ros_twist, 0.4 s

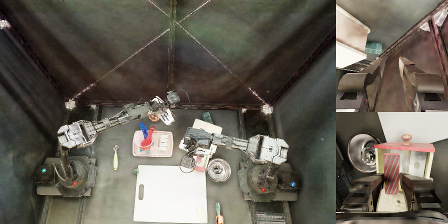R 98 -156 133, -17 -31 -93, 30 89 -35, 25. L 309 -13 174, 33 -52 -79, 84 54 0, 20. Camera -219 11 1253, 44 0 -90, 2 -100 2

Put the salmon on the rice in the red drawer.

right_twist: {linear: {x: -0.002, y: 0.000, z: -0.004}, angular: {x: 0.00, y: 0.00, z: -0.01}}
right_gripper: {position: 0.013}
left_twist: {linear: {x: 0.000, y: 0.000, z: 0.000}, angular: {x: 0.00, y: 0.00, z: 0.00}}
left_gripper: {position: 0.020}
